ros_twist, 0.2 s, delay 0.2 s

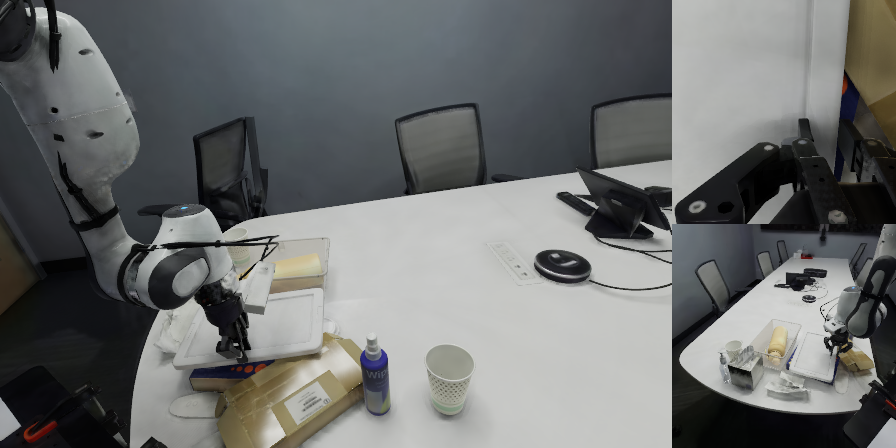R 448 -21 86, 5 -5 -100, -84 -54 -2, 26. Camera 132 -537 658, 71 52 -46, 54 -83 -11

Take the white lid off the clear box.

twist: {linear: {x: 0.000, y: -0.001, z: 0.002}, angular: {x: -0.02, y: 0.01, z: -0.01}}
gripper: {position: 0.042}
